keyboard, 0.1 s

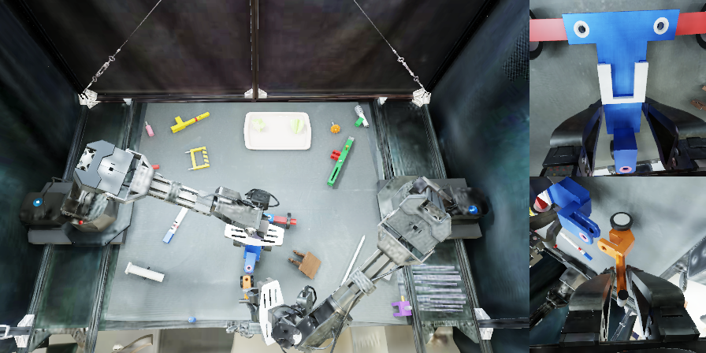R -31 889 76, -52 71 47, 6 58 -81, 11. L -16 943 214, 0 100 1, 99 0 -15, 44. Camera 974, 1 91 42, 100 -2 0

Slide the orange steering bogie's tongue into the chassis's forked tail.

R> w1 x11 L> x44
